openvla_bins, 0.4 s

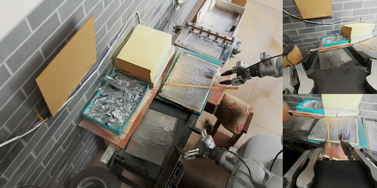R 389 -72 1399, -74 18 65, 24 -83 51, 48. L 157 173 1183, -77 -34 54, 60 -67 43, 100. Camera 1301, 0 -51 -86

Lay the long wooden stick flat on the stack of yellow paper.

138 145 134 123 149 106 108 128 128 128 128 128 128 255
